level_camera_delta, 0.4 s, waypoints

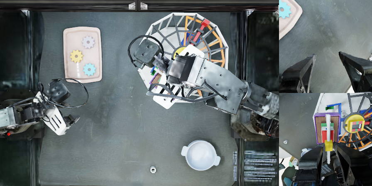R 96 587 15, -2 100 -3, 57 4 82, 16. L -225 749 -86, 47 88 -2, 65 -36 -67, 49. Camera 897, 1 100 -3, 100 -1 0

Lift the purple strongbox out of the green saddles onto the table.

R428482434500550500484 L480505470497487550499
